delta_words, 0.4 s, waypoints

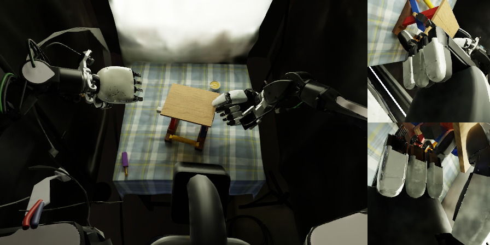R 101 609 412, -89 -2 45, -1 -100 -7, 14, tips 45 92 66, 45 52 70, 24 75 6, 38 73 -9, 50 73 -26. L -183 575 408, 2 99 -11, 98 0 20, 47, tips 36 -109 74, 38 -36 77, 23 -73 11, 38 -73 -4, 48 -73 -18. Camera 755, 1 86 50, 100 -1 0

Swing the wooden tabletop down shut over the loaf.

R left 1 down 6 away 2 tipnear 5 tipleft 1 close 2t500500500i500500500 L right 0 tipaway 0 open 7t500500500i500499500m500500500
